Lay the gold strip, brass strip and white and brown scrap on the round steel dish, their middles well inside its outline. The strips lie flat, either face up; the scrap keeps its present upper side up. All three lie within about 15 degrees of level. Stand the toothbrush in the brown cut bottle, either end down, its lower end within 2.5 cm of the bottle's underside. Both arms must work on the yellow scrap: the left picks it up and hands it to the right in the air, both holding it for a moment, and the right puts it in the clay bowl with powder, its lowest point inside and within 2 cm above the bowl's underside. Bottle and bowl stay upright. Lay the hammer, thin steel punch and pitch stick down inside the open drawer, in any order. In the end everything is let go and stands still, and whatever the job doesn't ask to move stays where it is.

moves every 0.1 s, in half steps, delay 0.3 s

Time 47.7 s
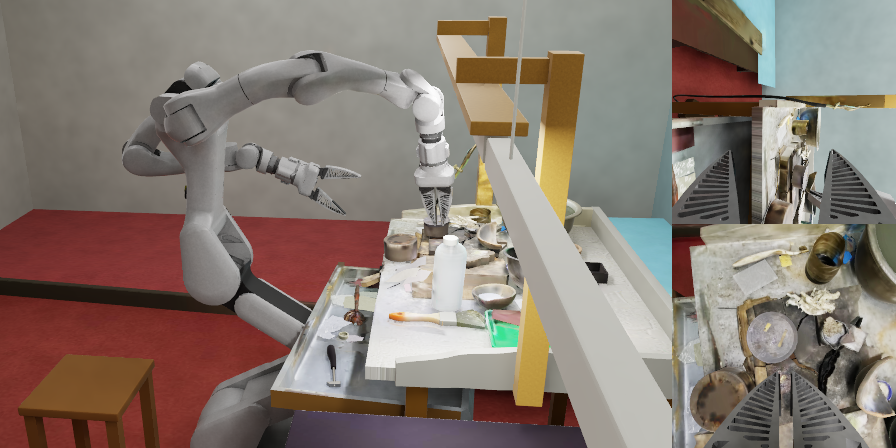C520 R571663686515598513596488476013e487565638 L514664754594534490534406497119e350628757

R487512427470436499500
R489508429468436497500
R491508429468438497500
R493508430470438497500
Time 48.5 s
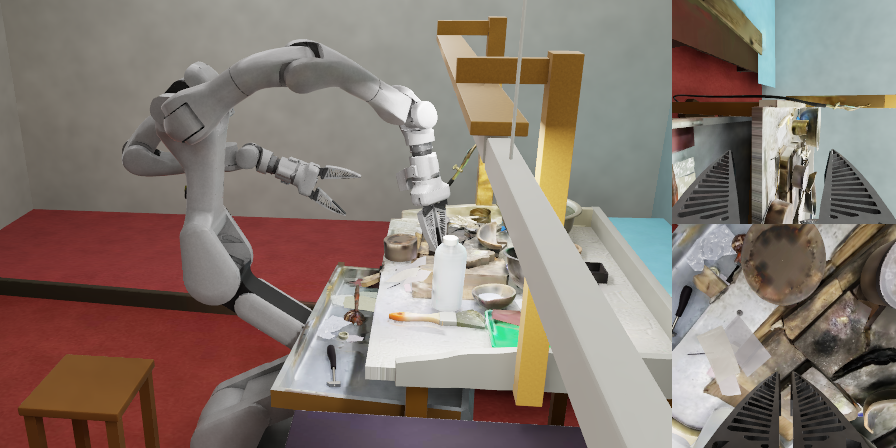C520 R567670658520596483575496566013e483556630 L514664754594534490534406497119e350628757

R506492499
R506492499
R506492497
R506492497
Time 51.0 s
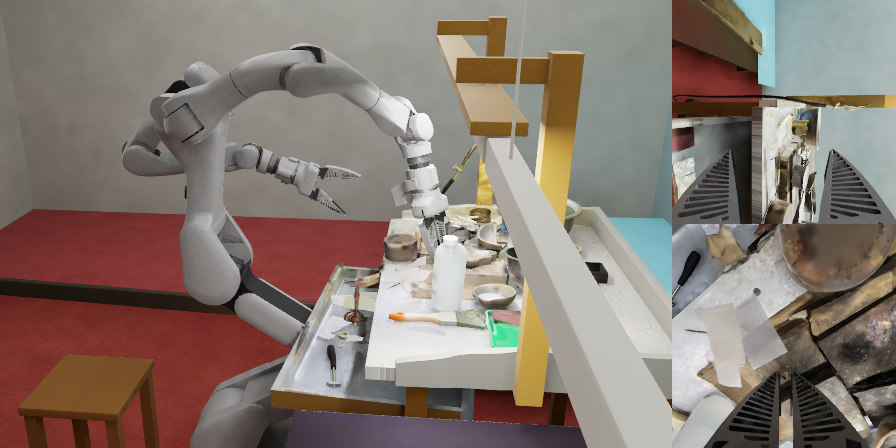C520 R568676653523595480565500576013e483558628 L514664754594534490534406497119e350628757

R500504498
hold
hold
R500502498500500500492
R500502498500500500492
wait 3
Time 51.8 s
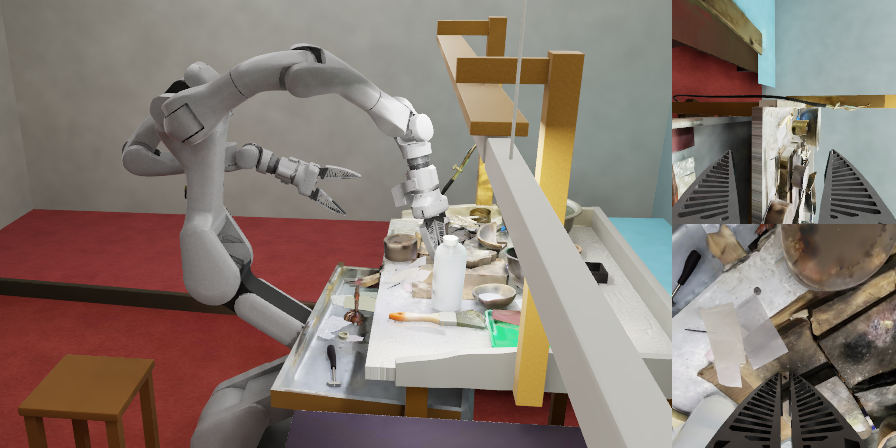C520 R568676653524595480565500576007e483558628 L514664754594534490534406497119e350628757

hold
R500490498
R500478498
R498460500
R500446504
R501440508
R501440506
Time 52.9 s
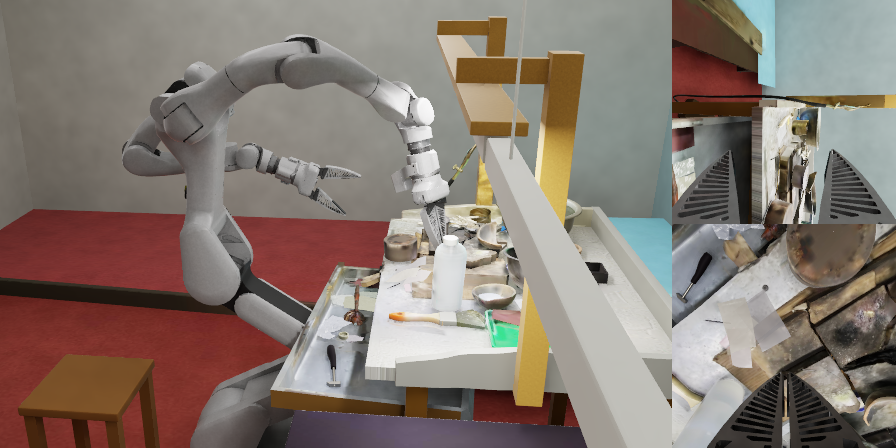C520 R568666651523595479565501576004e481553627 L514664754594534490534406497119e350628757

R499492508
R498496504
hold
hold
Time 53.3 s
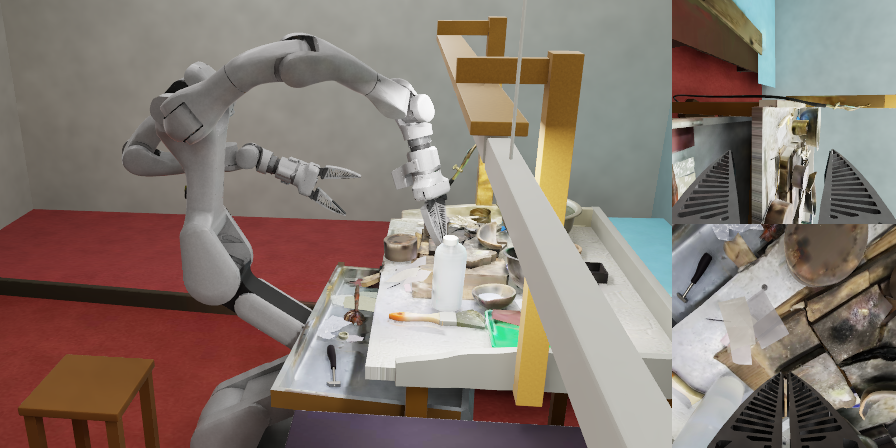C520 R568664652524595479565500576004e481552627 L514664754594534490534406497119e350628757

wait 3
R501498528500482498500
R501496554500466498500
R504494584500446498500
R504494604498432496500
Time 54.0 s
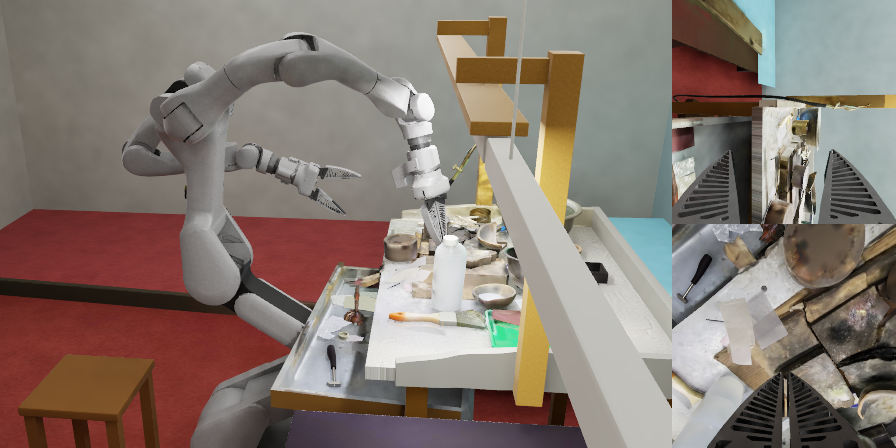C520 R568664653524595480564500577004e481552627 L514664754594534490534406497119e350628757

R501494612498428496500
R499494615500426496500e514522515
R501496614500426496500e518534516
R499506609500428500500
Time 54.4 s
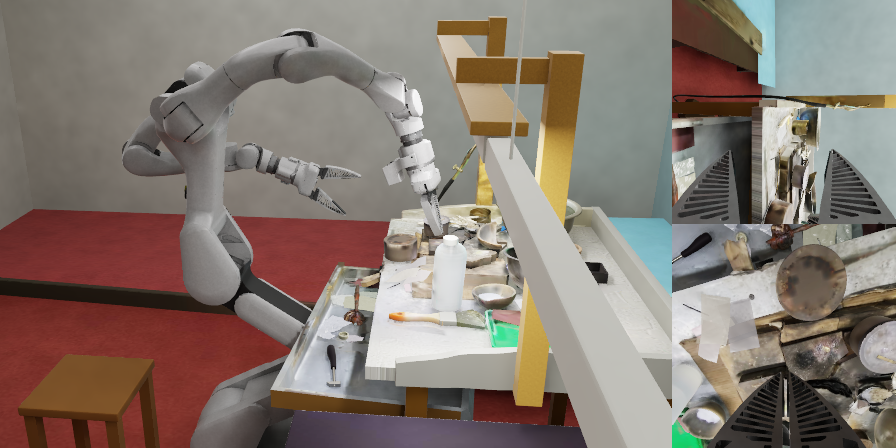C520 R569662672532594491529499596004e481551630 L514664754594534490534406497119e350628757

R497508595498438500500
R494510581498448500500
R495522551498468500500
R494532523498486500500
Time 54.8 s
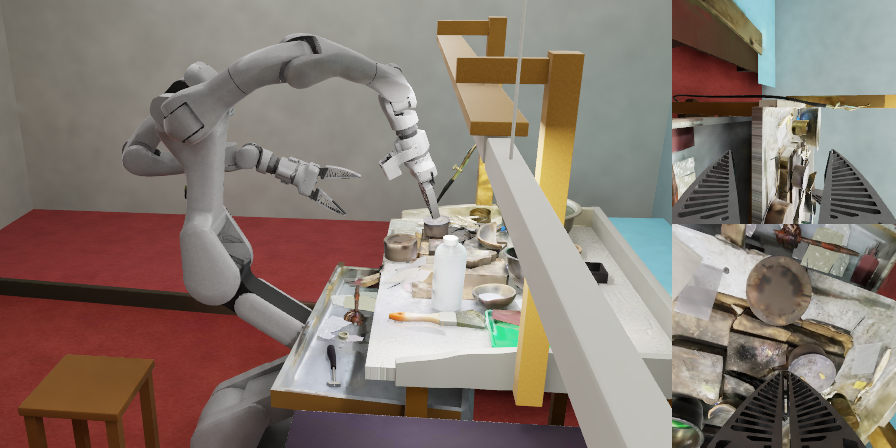C520 R570659695535593509477499597004e483555635 L514664754594534490534406497119e350628757

R499524506
R500512504e506516495
R502506502e504514496
R501510494
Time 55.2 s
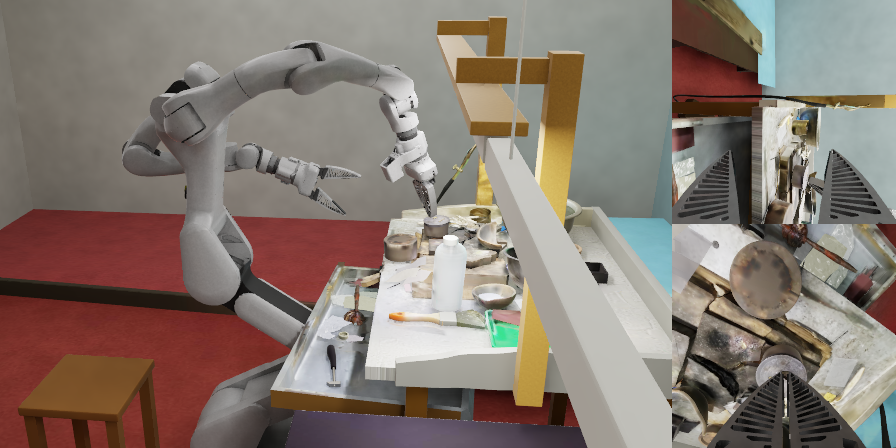C520 R569662704533593515458500591004e485559640 L514664754594534490534406497119e350628757

R501510494
R501508494
R500506496
hold
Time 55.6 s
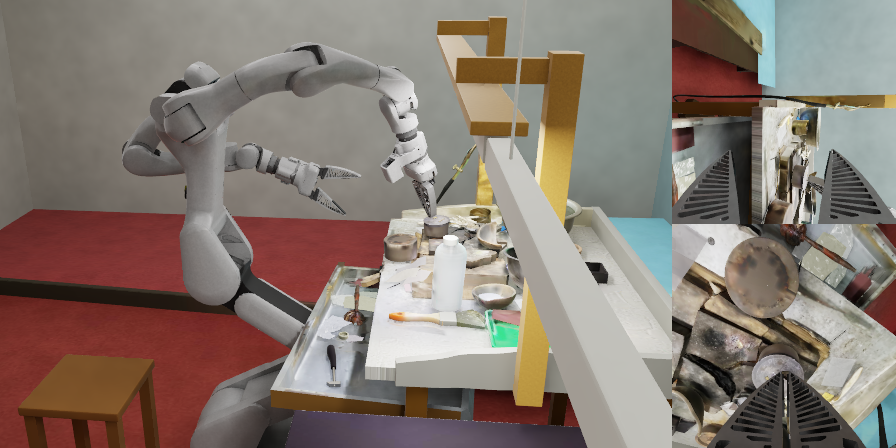C520 R569663705533593516458500591004e486561639 L514664754594534490534406497119e350628757

hold
hold
hold
hold
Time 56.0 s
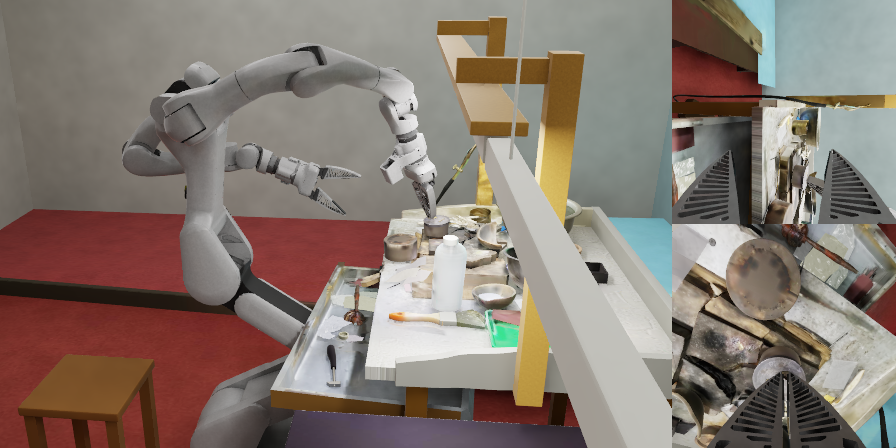C520 R569663705533593515457500590004e486561639 L514664754594534490534406497119e350628757

R502502500500500500511 L529500493506514503488
R502502500500500500511 L559500484513528507488
R502502502500500500507 L587488469517540504478e630608654
L599486466519544504484e664584675
R493482495502502502500 L605486467521546506475
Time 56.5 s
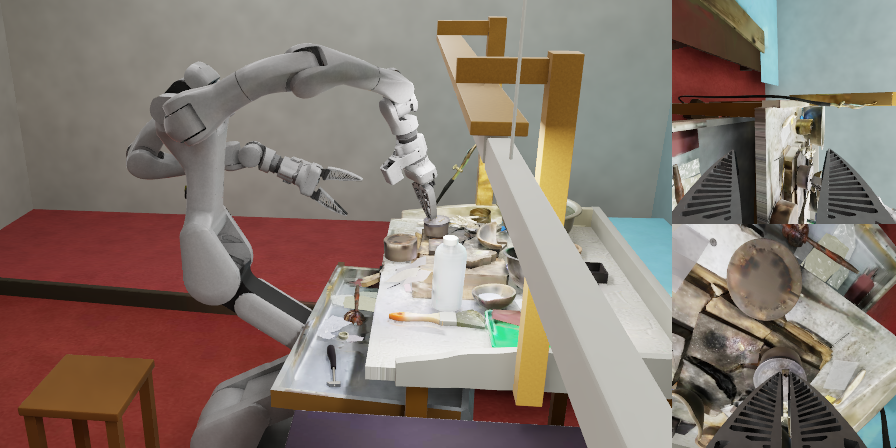C520 R569664705533593515457500590010e486561639 L517665754592538486537407493109e355633764

R487462489 L608484473523546506483
R475468474507522507500 L608484477523546506474e700452655
R464482465512538515500 L609488481523546506483e699406641
R463496447514550517500 L600498492525544506468
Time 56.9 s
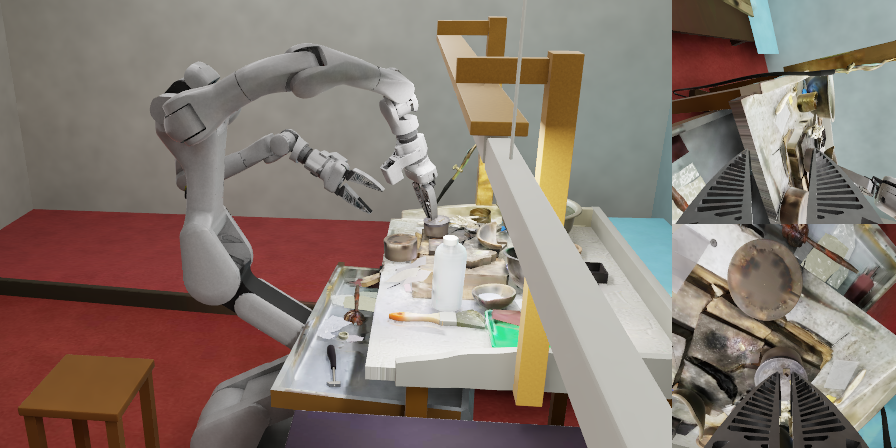C520 R569663704533593515458500591013e486561638 L534666748581546464538412472074e385646794

R460498442516554519500 L593494503522540504477
R458500438516556519500e476488422 L581494508522532504491e645368546
R458500438516556519500e474494420 L578490516526526501500e632362529
R454502440518556520500 L563492524538518502500
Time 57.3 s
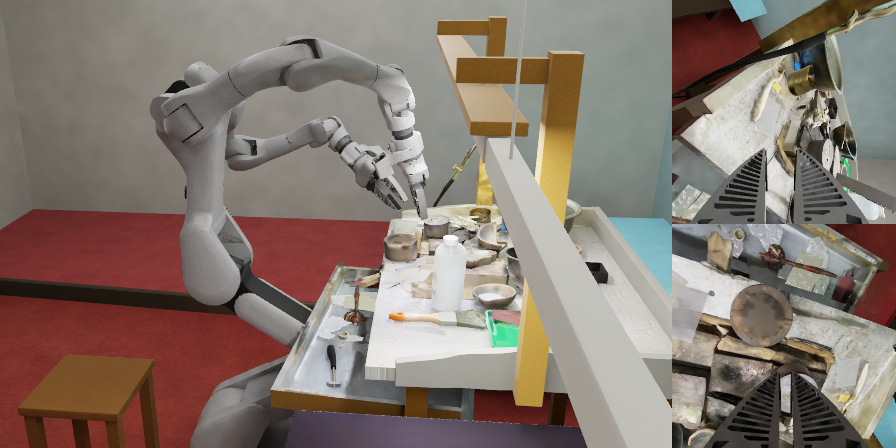C520 R560661696526595515485489598013e483556629 L552668743563557448531420449030e422633817

R456500438518558520500 L559478524544512498500
R456500440518558518500 L552470513538510496500
R456500440516556519500 L547474511534508497500e569454483
R456498440516556521500 L541480506528508497500e559452484
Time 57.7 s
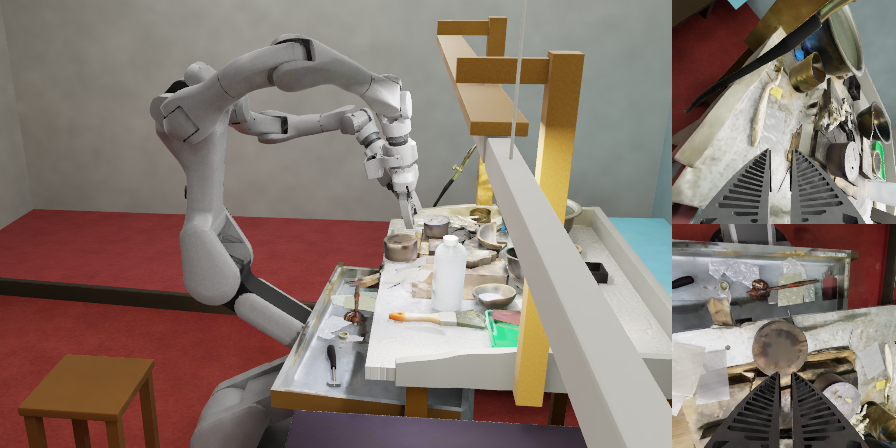C520 R550663683518597517527479594013e477554614 L563673744550572451525435428026e447612821

R456498440518556520500e451514427 L544474516525504493500
R456500440518558518500e444520425 L536480515524504496500
R454502442518558518500 L531484511522504498500e543430488
R454502442518556520500 L538474514522504496500
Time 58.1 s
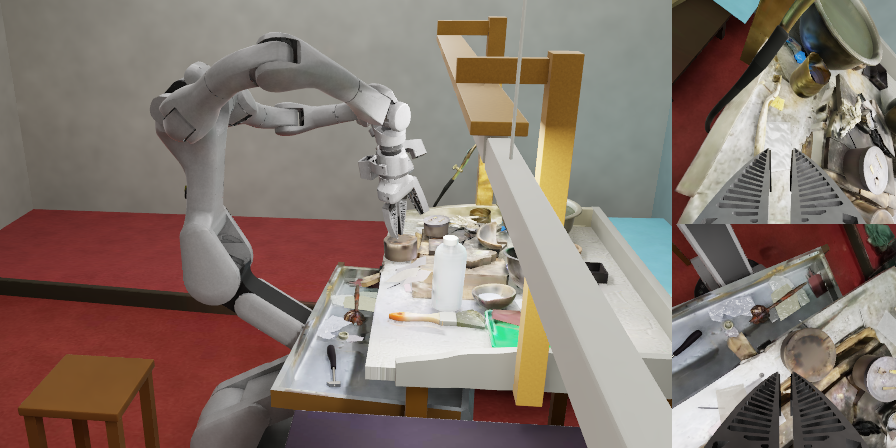C520 R540665671511597522564476573013e469553601 L569673745546582466520453414026e461604818

R458498444518556520500 L544466514519502492500
R458498444518558518500 L539476512521504494500
R458498444518558518500e424536443 L533482509522504496500e541432472
R463496449516554517500e427544449 L541472508524504496500
